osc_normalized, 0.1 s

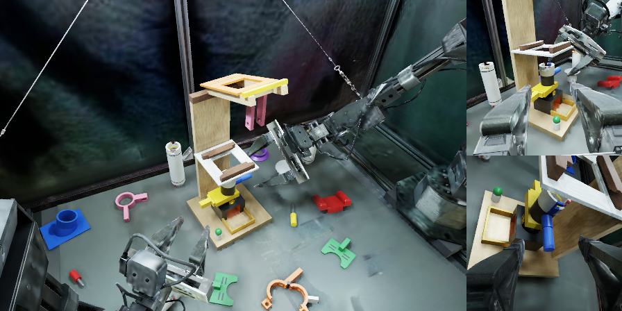R 225 -72 110, 13 89 -43, 86 11 50, 60. L 111 108 150, 67 -72 17, -73 -68 0, 45. Camera -225 189 633, 67 -32 -67, -42 -91 1

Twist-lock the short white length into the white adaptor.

[-0.005, -0.041, 0.019, 0.000, 0.000, 0.000, -0.77, 0.000, 0.000, 0.000, 0.000, 0.000, 0.000, -0.31]
